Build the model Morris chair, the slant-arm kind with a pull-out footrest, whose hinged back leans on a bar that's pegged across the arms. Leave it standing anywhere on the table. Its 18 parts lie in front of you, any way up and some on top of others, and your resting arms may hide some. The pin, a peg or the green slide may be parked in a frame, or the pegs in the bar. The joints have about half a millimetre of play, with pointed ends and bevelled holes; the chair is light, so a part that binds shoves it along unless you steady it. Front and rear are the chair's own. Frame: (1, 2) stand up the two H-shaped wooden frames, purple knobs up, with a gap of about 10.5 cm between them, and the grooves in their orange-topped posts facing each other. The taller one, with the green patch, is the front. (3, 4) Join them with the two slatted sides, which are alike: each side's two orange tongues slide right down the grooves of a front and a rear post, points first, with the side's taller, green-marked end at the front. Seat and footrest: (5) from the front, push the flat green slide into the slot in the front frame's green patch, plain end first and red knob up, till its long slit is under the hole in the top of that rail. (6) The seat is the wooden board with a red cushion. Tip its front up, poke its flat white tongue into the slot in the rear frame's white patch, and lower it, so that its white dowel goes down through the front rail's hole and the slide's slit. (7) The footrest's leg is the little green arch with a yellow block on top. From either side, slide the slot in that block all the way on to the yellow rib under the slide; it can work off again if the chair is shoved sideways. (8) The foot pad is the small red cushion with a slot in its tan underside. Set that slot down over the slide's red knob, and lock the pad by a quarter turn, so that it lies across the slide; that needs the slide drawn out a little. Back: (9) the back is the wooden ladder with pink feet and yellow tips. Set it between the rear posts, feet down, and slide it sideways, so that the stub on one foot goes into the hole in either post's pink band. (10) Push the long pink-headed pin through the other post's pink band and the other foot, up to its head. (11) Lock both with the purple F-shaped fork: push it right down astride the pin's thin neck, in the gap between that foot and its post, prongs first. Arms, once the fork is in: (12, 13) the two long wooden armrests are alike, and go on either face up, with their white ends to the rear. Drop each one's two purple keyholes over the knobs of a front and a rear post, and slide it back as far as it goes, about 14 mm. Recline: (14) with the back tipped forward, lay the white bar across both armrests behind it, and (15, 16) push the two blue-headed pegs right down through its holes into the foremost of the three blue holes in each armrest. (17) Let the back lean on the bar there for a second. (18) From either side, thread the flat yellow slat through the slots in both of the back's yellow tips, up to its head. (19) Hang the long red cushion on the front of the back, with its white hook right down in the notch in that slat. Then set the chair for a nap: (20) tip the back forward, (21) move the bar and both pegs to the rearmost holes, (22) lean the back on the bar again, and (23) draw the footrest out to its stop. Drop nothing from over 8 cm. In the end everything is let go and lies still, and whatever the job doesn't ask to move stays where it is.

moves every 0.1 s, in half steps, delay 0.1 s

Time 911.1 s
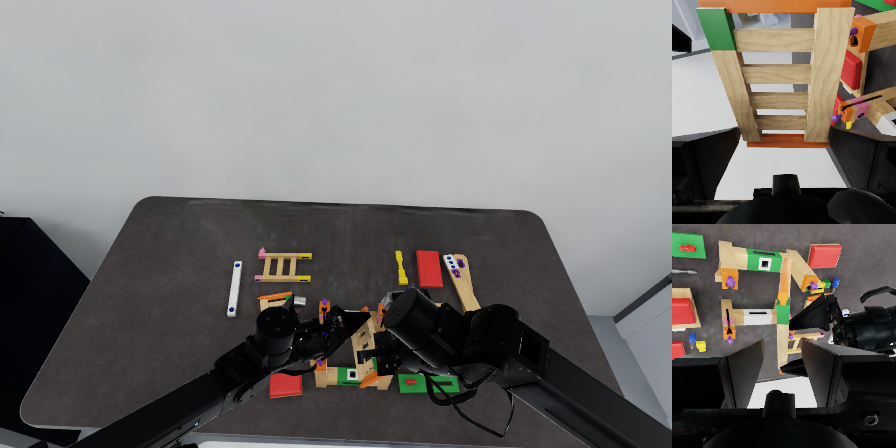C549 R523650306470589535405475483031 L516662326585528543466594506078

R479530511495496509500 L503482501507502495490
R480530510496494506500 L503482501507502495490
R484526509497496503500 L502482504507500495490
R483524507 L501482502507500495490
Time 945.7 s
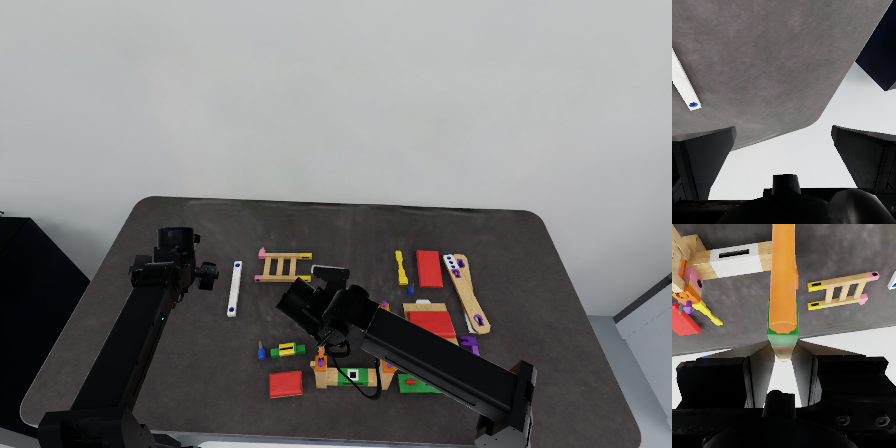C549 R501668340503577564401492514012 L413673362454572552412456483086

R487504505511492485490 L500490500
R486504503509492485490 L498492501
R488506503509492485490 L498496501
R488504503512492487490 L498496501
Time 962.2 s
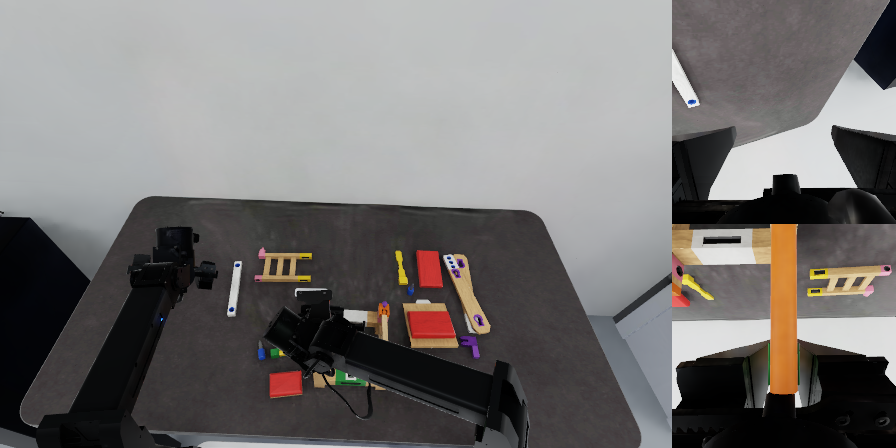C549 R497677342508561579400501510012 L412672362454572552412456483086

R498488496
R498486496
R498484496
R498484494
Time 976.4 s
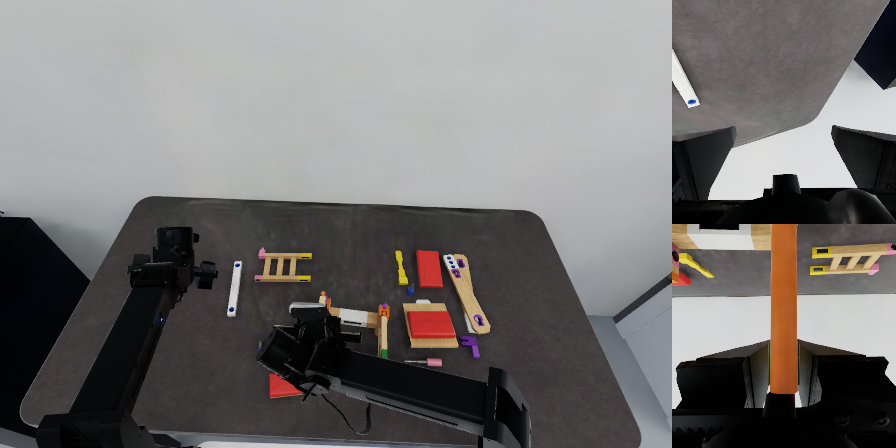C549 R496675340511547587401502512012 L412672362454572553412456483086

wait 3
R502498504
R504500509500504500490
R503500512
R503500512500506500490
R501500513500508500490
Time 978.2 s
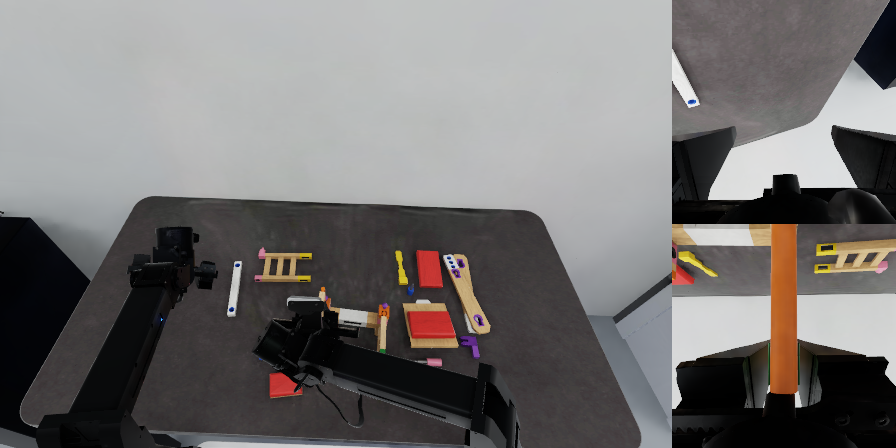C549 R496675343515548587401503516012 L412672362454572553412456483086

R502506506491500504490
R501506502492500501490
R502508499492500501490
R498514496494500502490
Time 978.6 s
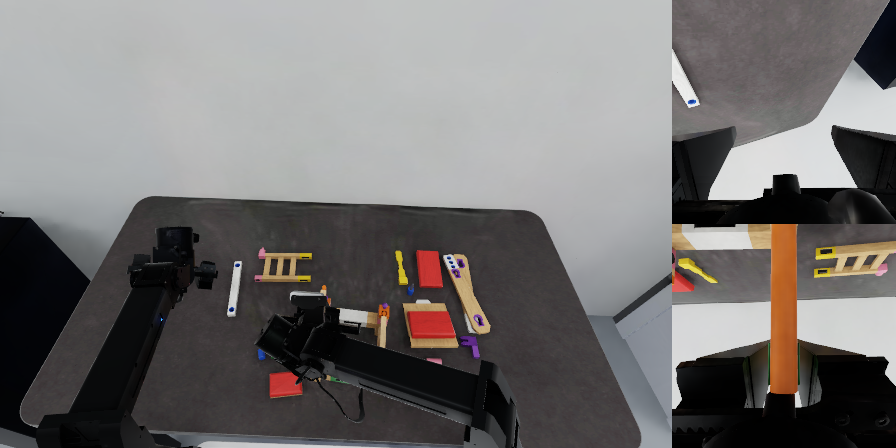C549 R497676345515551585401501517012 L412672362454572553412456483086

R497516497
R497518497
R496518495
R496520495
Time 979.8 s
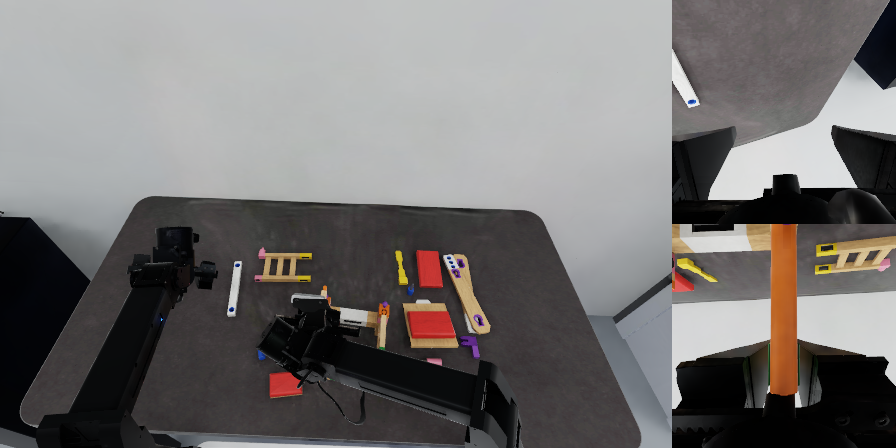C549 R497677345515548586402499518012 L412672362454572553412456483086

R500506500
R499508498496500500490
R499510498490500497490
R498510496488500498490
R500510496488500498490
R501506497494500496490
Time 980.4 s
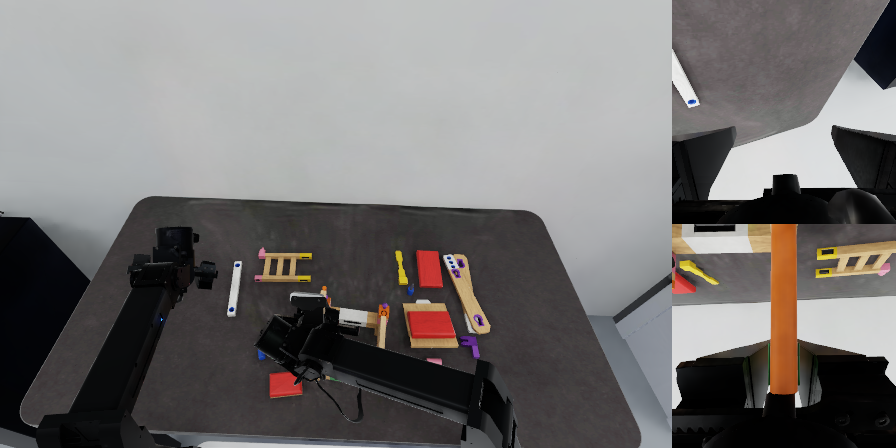C549 R497677345516551585402501518012 L412672362454572553412456483086

R499502498
hold
R501504497
R501504497
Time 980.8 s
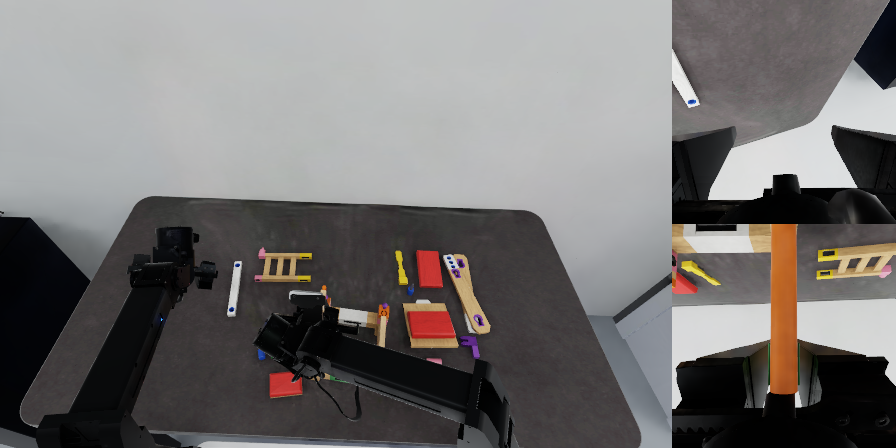C549 R497677345517551584402502518012 L412672362454572553412456483086

R501506497
R501504497
R501504497
R501506497
R501504497
R501504497
R501506497
R501506497
R501504497
R501504497
R501506497
R501506497
R501504497
R501504497
R501504497
R501504497
R501506497
R501506497
R501504497
R501504497
R501504497
R501506497
R501506493
R503506490499502498490
R503506490
R503508492497500497490
R500512496
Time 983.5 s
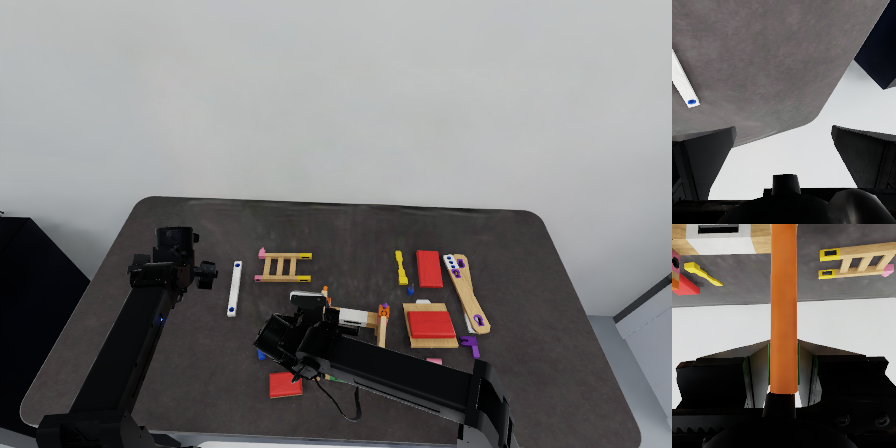C549 R497677345518551584402501520012 L412672362454572553412456483086

R498516496496498500490
R498518496495498498490
R496522495493496499490
R494524496491494499490
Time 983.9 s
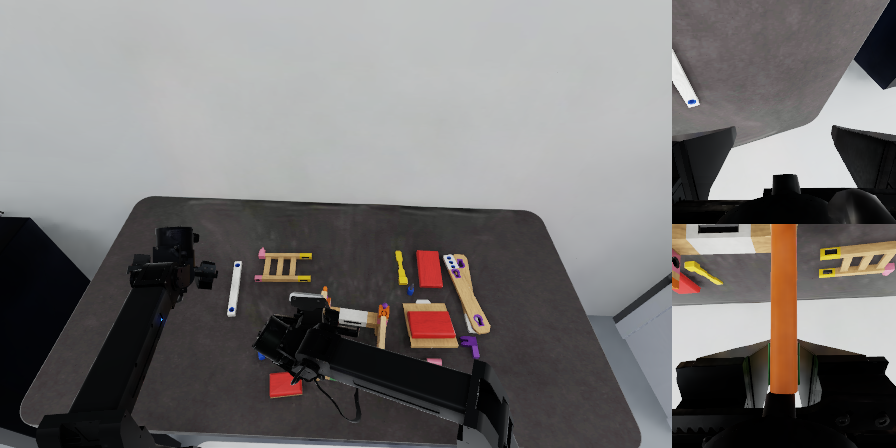C549 R497677345518550585402501520012 L412672362454572553412456483086

R494528496491496499490
R493534494489496500490
R493538494489496500490
R493538494489496500490
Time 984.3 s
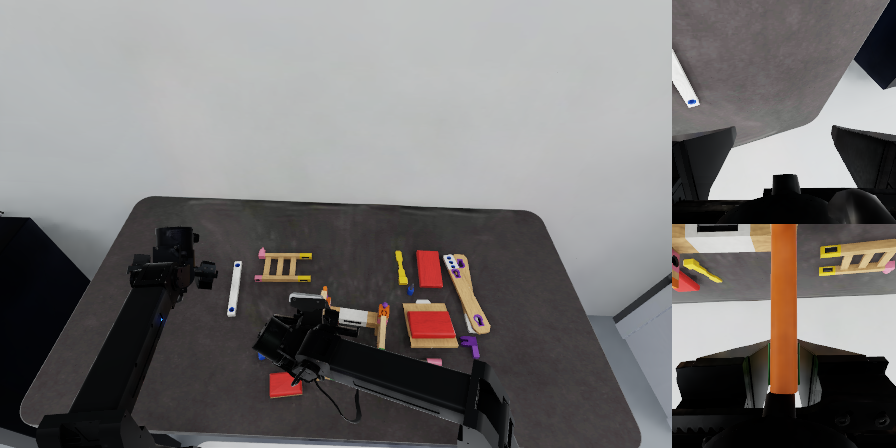C549 R497677345518548586402501520012 L412672362454572553412456483086

R500500500500500500490
hold
R500504500
R500504500
R500504500
R499504498496498500490
R499504498491498499490
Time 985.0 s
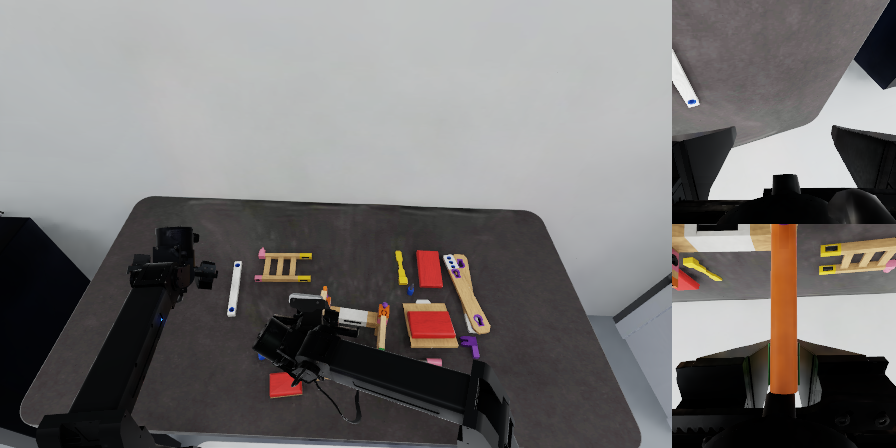C549 R497677345518548586402501520012 L412672362454572553412456483086

R499502498490498497490
R499500498493498499490
R499500492
R498502490496500502490
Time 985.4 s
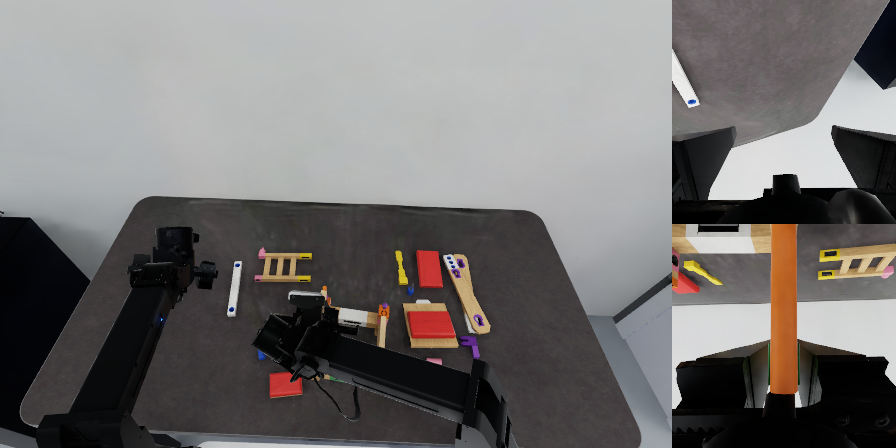C549 R497677345518551584402502519012 L412672362454572553412456483086

R499498492
R499496498500500500490
hold
hold
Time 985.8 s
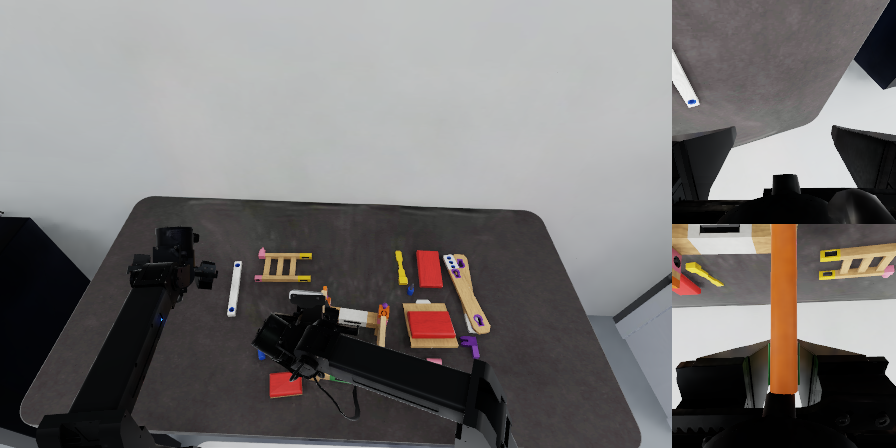C549 R497676345518552584402502520012 L412672362454572553412456483086

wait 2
R499504498500498500490
R497508497497496499490
R497506499
R497502499
R497506497
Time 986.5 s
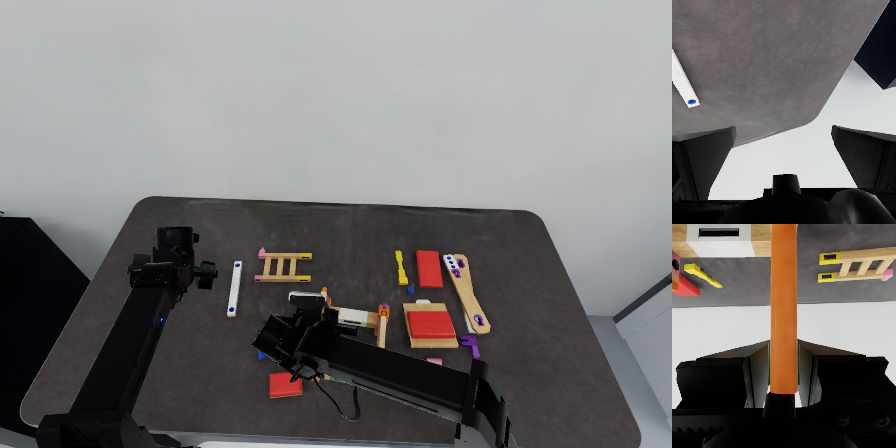C549 R497678345518552584402503519012 L412672362454572553412456483086

R497508497
R499508498
R499508498
R499510498
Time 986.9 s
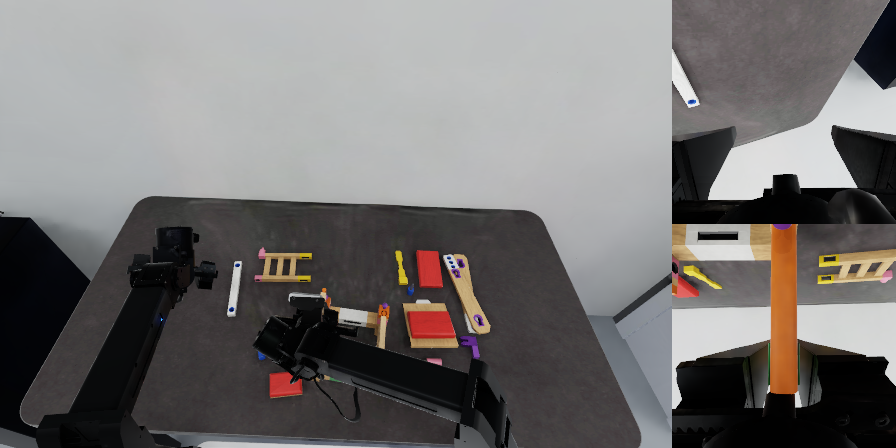C549 R496679345518552584402502519012 L412672362454572553412456483086

R499510498
R497512499
R497514499
R499518498
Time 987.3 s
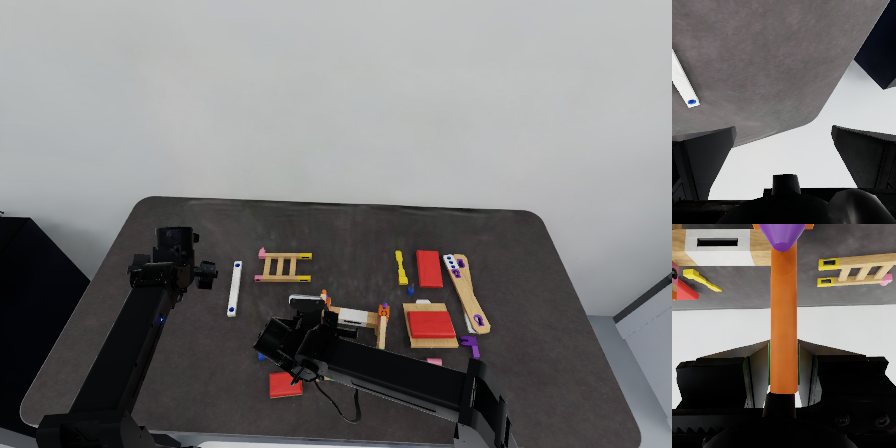C549 R496681345517552584402502519012 L412672362454572553412456483086

R498520496
R497512497
R497510499
R497516499
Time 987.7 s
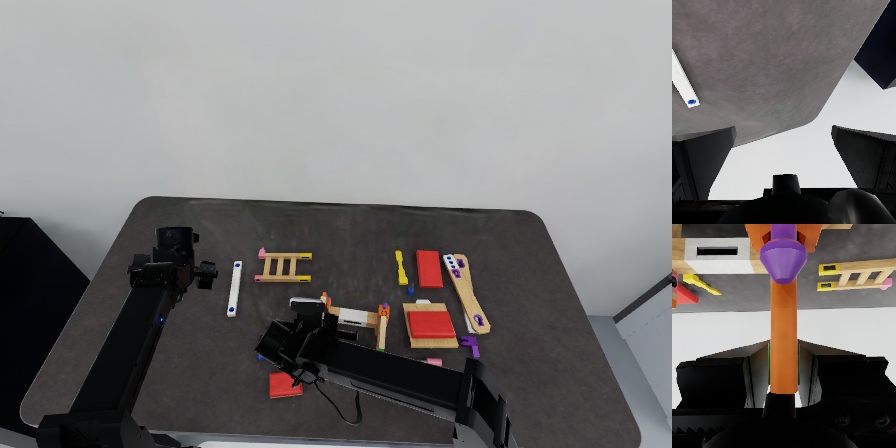C549 R496683345517552584402502519012 L412672362454572553412456483086

R497516499
R497518499
R497518499
R497516497
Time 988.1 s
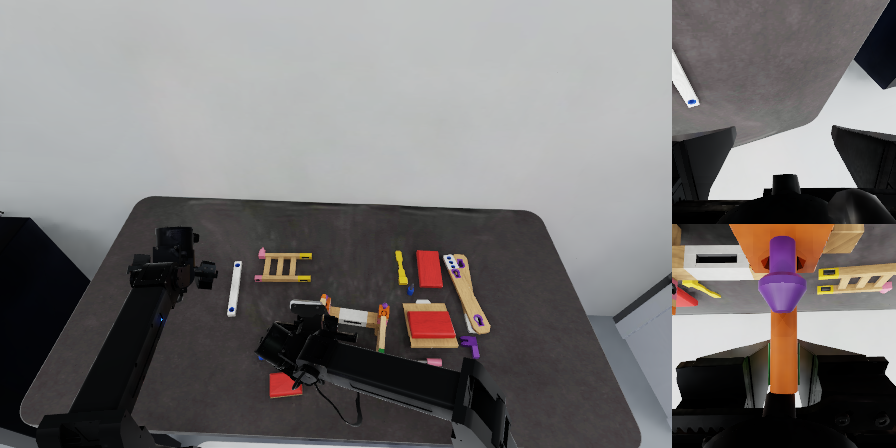C549 R496685345517552584402502519012 L412672362454572553412456483086

R497516497
R497518499
R497518499
R497518499
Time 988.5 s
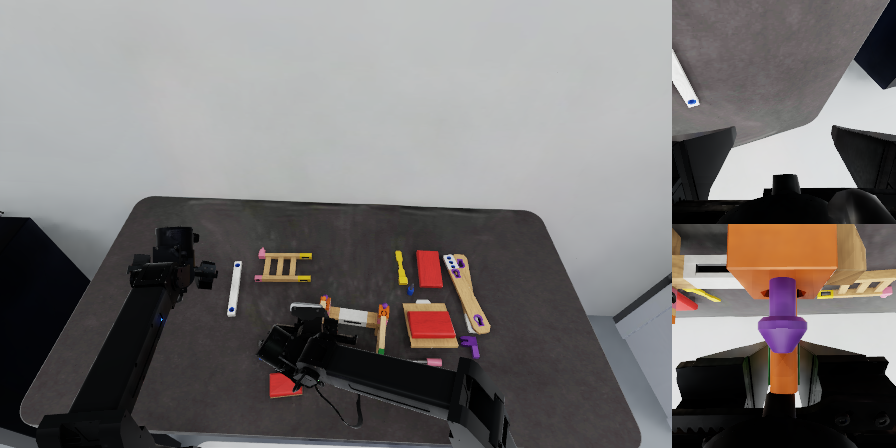C549 R496688345517552584402502519012 L412672362454572553412456483086

R497518499
R497516497
R497516497
R497518499
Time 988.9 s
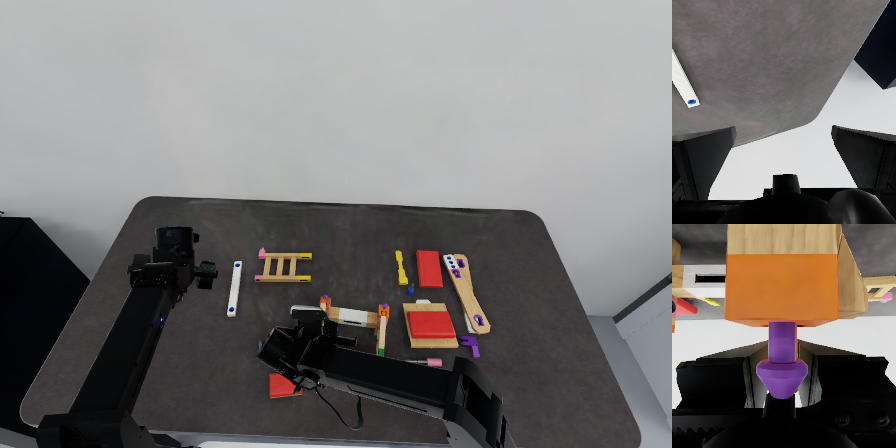C549 R496691344517552584402502519012 L412672362454572553412456483086

R497518499
R497516499
R497518499
R497520499
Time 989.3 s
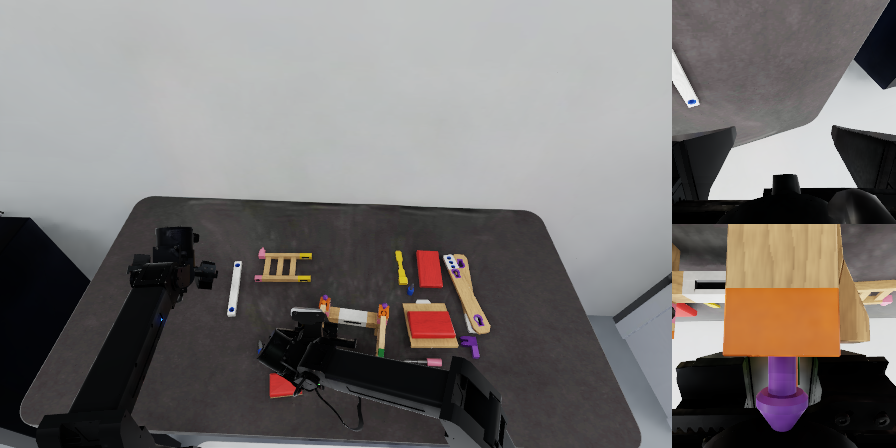C549 R496692344517552584402502518012 L412672362454572553412456483086

R500500500500500500490
hold
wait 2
R500502500500500500514
R500502500500500500513
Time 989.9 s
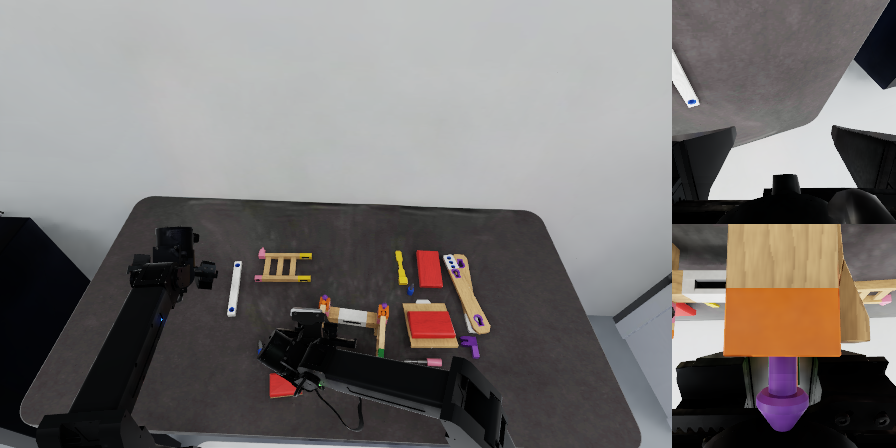C549 R496692344517552584402502518013 L412672362454572553412456483086

R500502500500500500510
hold
hold
hold
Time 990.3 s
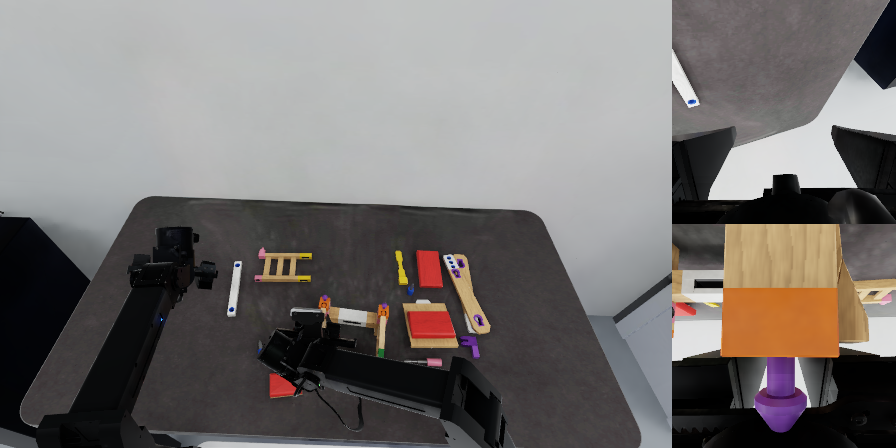C549 R496692345517551584402502518023 L412672362454572553412456483086

hold
R501508493484500502500
R500512485470500506500
R501512482462500507500
R501510480461500505500
R501510480461498505500
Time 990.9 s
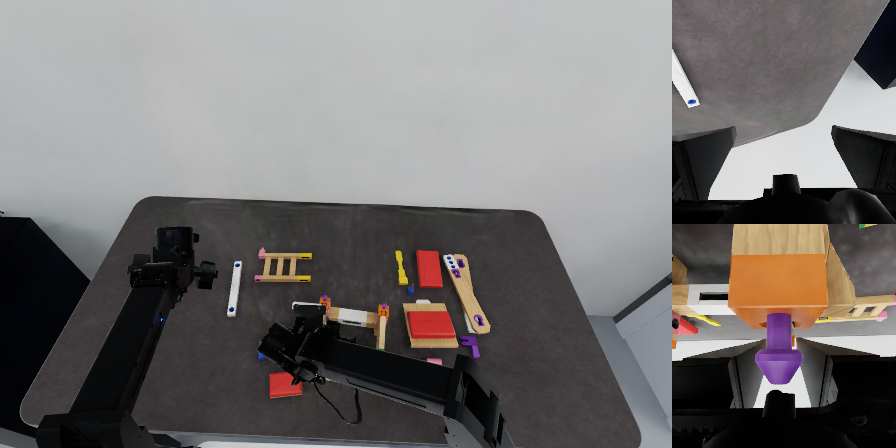C549 R496693343515565574402502518023 L412672362454572553412456483086

R502508478461498505500
R500508478461500505500
R500508478460500503500
R503504486477498501500
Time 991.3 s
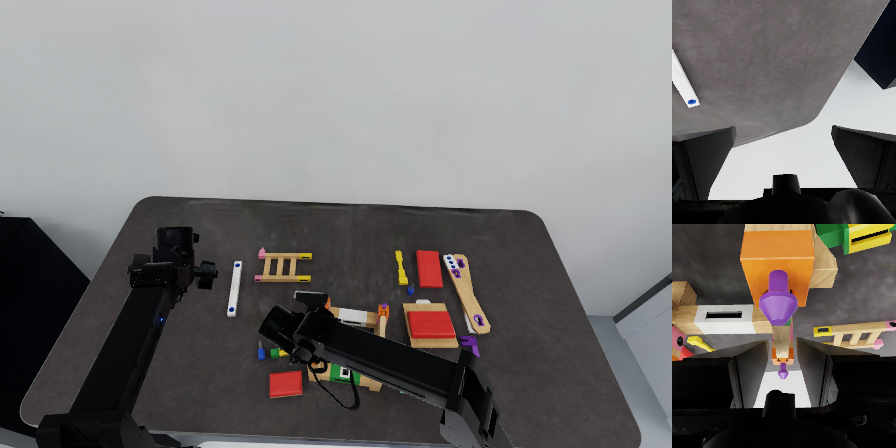C549 R495694340512581557402502518023 L412672362454572553412456483086

R504500494491498499500
hold
R499496498
R498496496
R498498496
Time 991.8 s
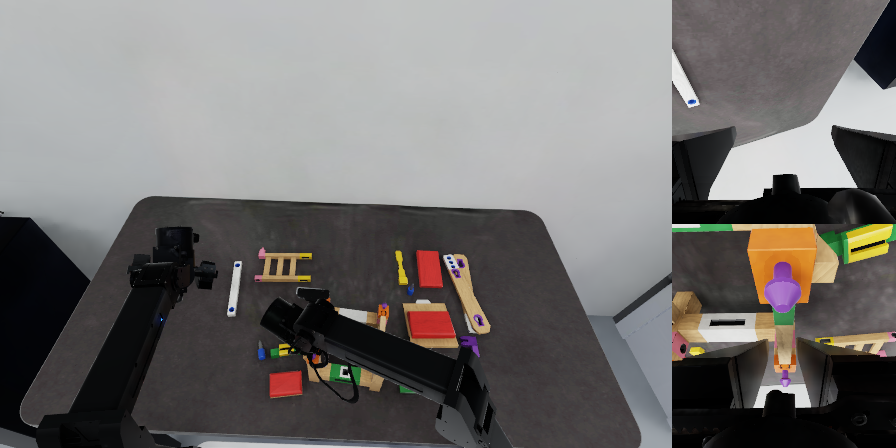C549 R496695340512584552402503518023 L412672362454572553412456483086

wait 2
R503486497
R504472494497498497500
R504464494
R505464496
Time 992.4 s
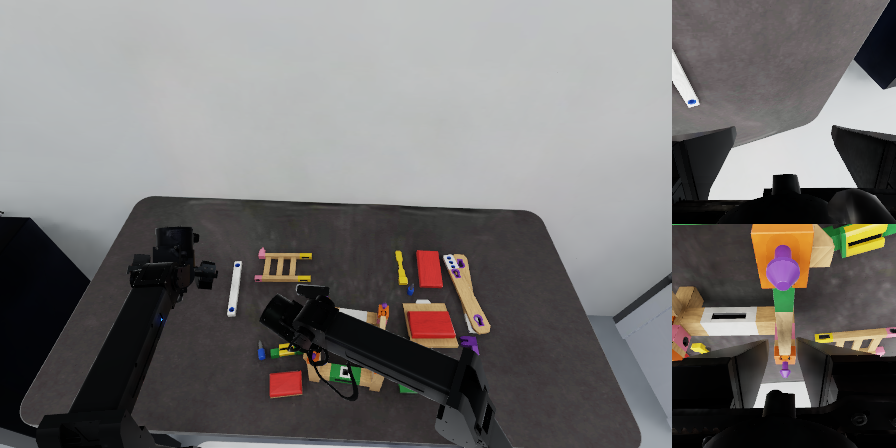C549 R496691340512585552402503518023 L412672362454572553412456483086

R529468482496510502500
R551470466493518505500
R559464461491524510500
R563472463492526512500
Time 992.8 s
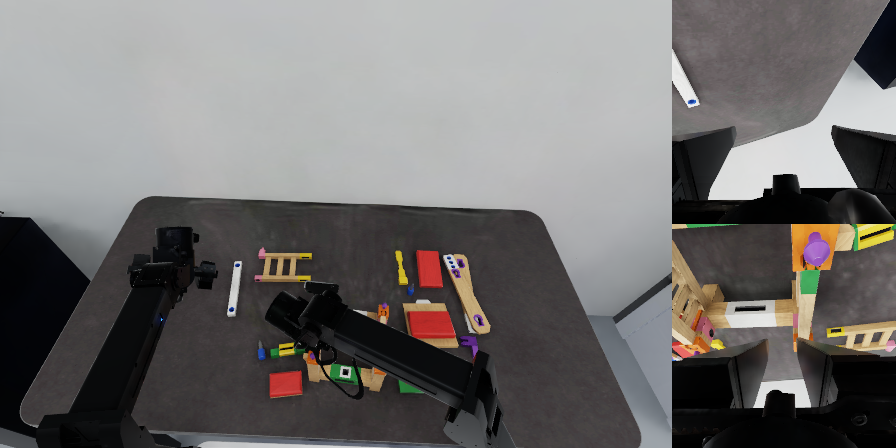C549 R502685336515586549403503524023 L412672362454572553412456483086

R567486464492528512500
R563494470491528510500
R564496472492530512500
R568500470492532512500
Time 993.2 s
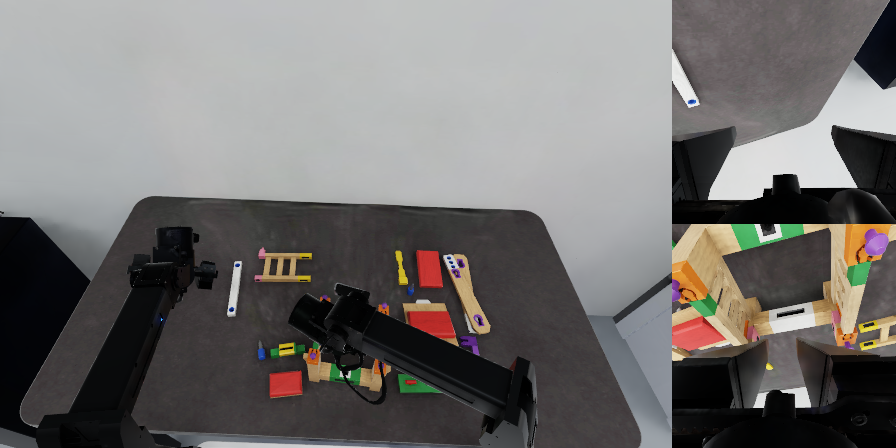C549 R514683330517589542408499540023 L412672362454572553412456483086

R557500475493528509500
R557506477491530510500
R565512474491532510500
R552508479493528509500
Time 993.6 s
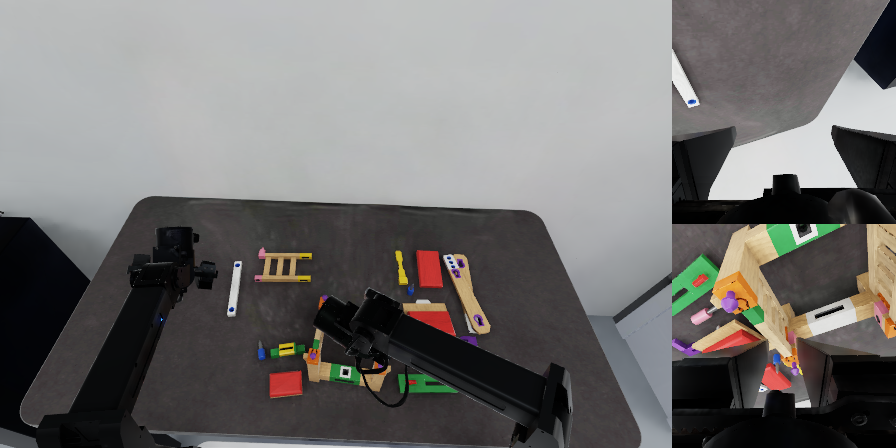C549 R526684325519592535417496556023 L412672362454572553412456483086

R550512480494530511500
R560522478492534512500
R545514484495526509500
R538516487495528509500
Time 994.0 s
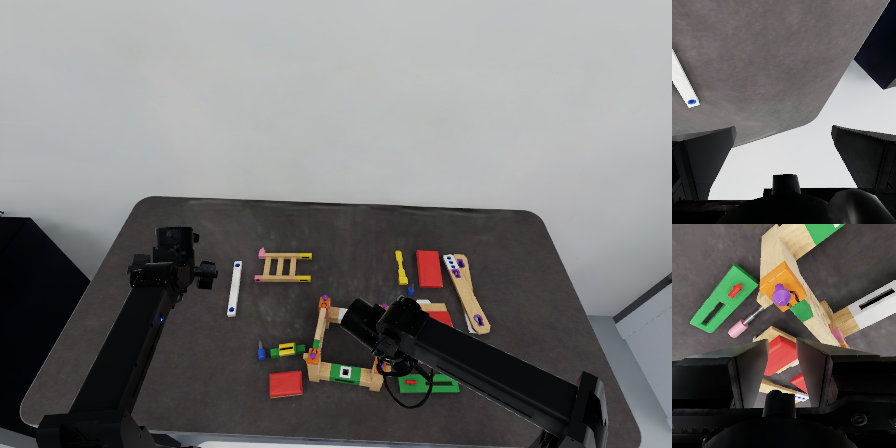C549 R537688322521594526430495572023 L412672362454572553412456483086

R548528485493536509500
R555538482491542510536
R551540483491544510536
R544544486491544510522
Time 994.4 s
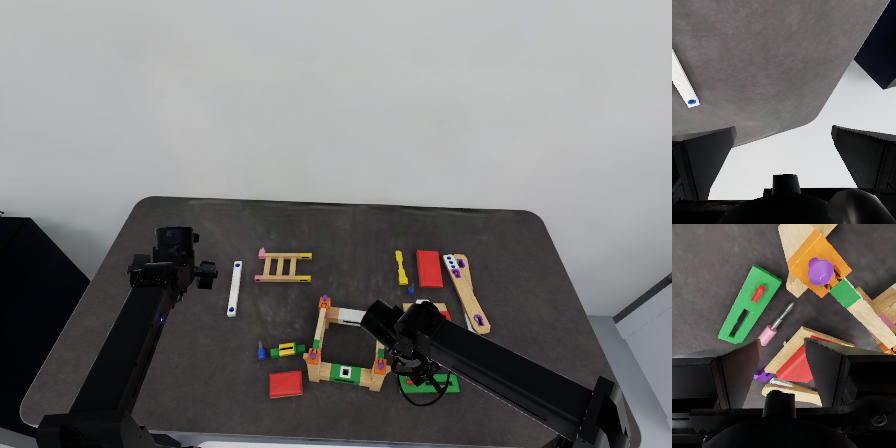C549 R547695319521596518448496585046 L412672362454572553412456483086

R540548488491544510505
R533552486493542509500
R527550487493538509500
R516534491496528506500
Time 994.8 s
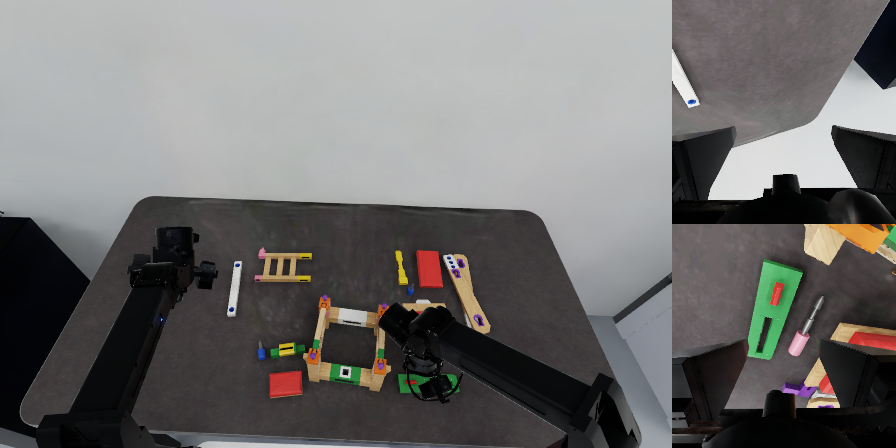C549 R555705317521598506473500596059 L412672362454572553412456483086

R510528494498522505500
R510528492497518503500
R511526491494516502500
R508520493497512503500
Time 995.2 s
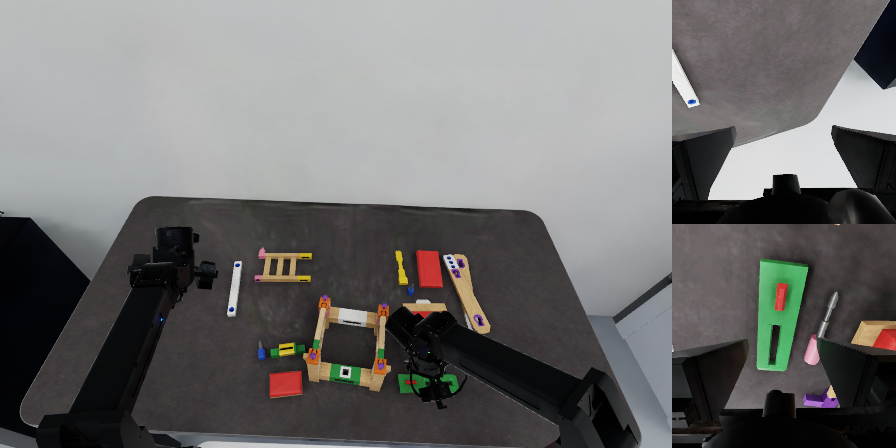C549 R558711316519598502486501599059 L412672362454572553412456483086

R506516493497510503500
R506514493498508501500
R506514493498508501500
R506512493496508502500
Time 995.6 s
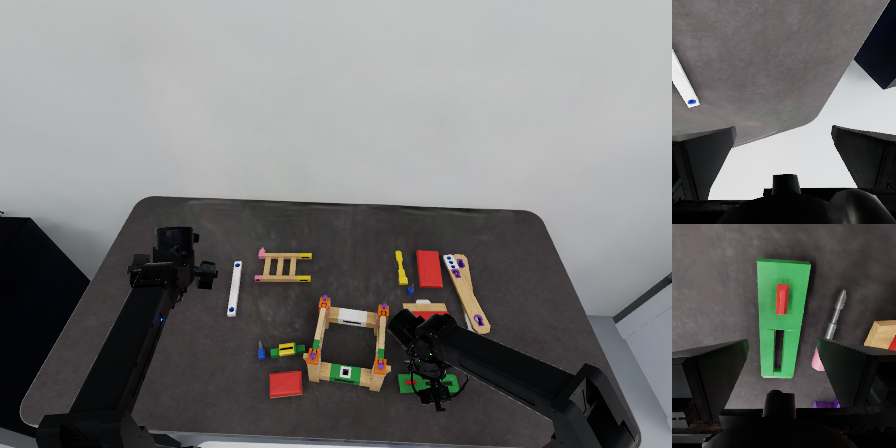C549 R559715315518598500492502600059 L412672362454572553412456483086

R506512493496508502500
R504508494498506501500
R502504495
R502500495
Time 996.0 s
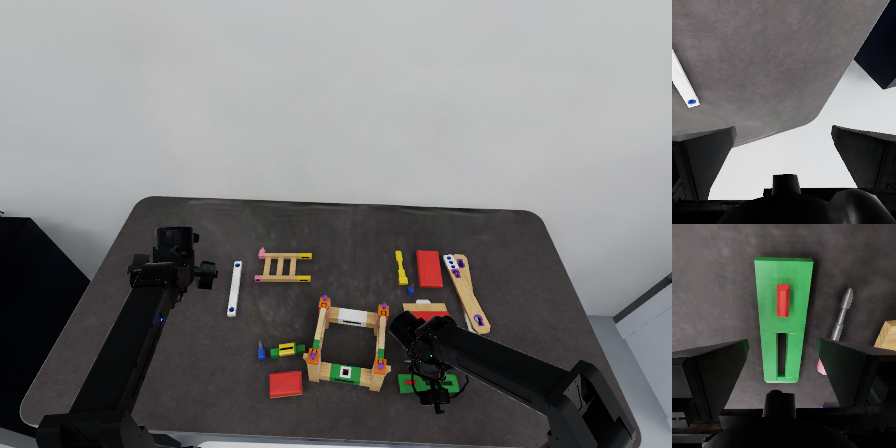C549 R560717315518598499496502600059 L412672362454572553412456483086

R502498495
R502498495
R502498495
R502498495
R502498495
R502498495
R502498495
R502498495
R501498497
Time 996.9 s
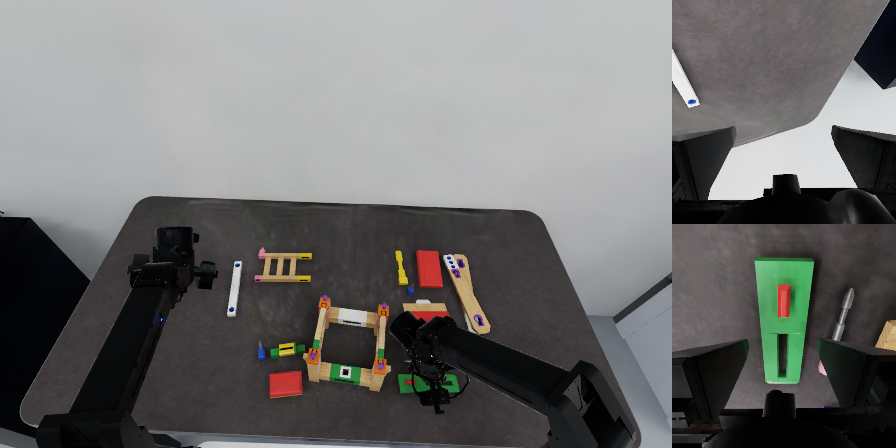C549 R560717315518598498496503600059 L412672362454572553412456483086

hold
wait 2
R502508499
R504518500498498501500
R503524501
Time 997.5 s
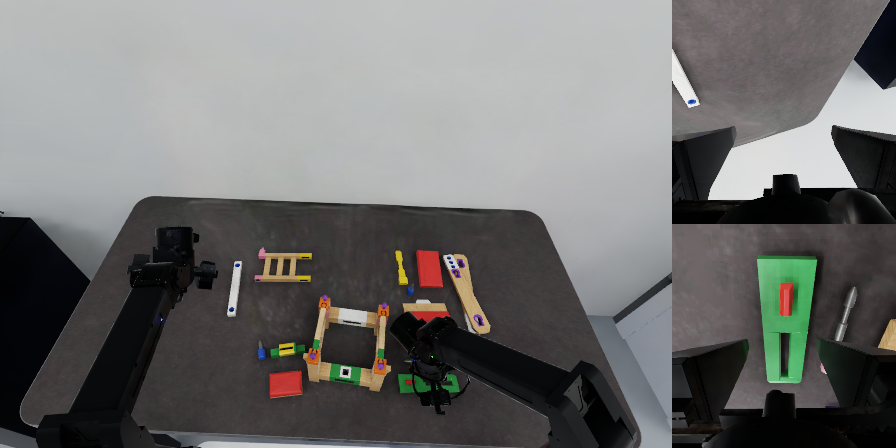C549 R561718314518598497497503600059 L412672362454572553412456483086

R502524504
R501514502
R499506503
R498502501500498500460
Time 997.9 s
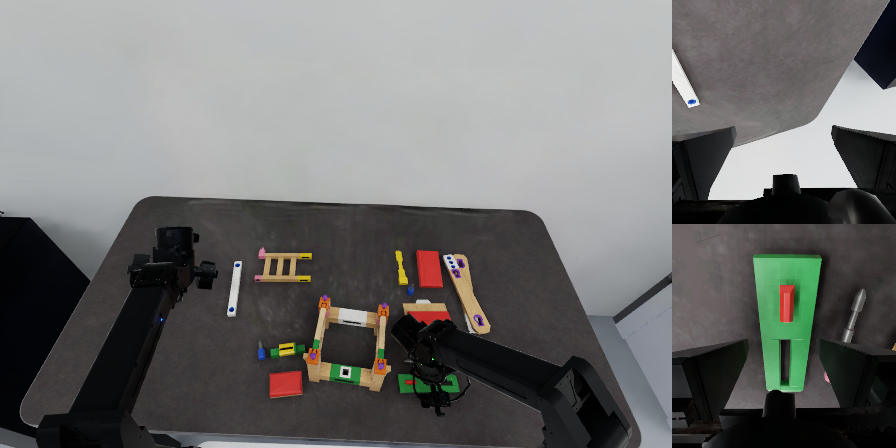C549 R561721314518598497497504600059 L412672362454572553412456483086

R498502501500498500460
R498502501500498500460
R498502501500498500461
R498502501500498500461
